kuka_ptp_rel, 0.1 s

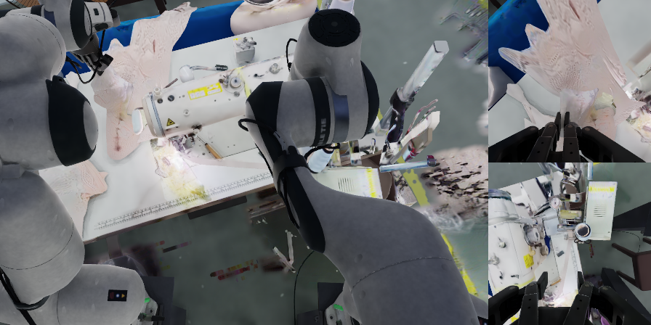R joints -15 -38 38 -140 22 113 92, 368 -107 352, 11 -1 -99, -99 -13 -10, 49. L joints 1 22 10 -111 -5 132 37, 609 418 160, 0 0 -100, -40 -92 0, 9. Camera -45 12 1139, 37 -1 -93, 3 -100 2

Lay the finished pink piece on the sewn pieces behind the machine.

R: PTP_REL {A1 -1.92, A2 2.32, A3 3.35, A4 0.87, A5 2.63, A6 1.15, A7 8.37}
R: GRIP(41.4)
L: PTP_REL {A1 0.79, A2 5.00, A3 -0.44, A4 6.58, A5 -0.51, A6 -1.62, A7 0.17}
L: GRIP(0.0)
